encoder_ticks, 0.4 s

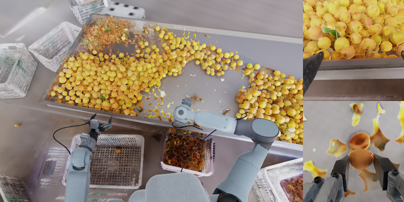R joints -142 -49 104 106 160 8 80, 527 -189 436, 36 -21 -91, -51 -86 0, 34. L joints 77 -46 -51 -121 -45 37 11, 539 323 522, 92 -27 -29, -29 -96 -2, 101. Camera 54 55 1492, 50 -3 -87, -9 -100 -1
434,1494,3228,3255,3871,2141,2961,34,2924,1526,1465,676,1536,2472,2177,101

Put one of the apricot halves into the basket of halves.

459,1502,3243,3276,3893,2139,2987,27,2924,1526,1465,676,1536,2472,2177,101
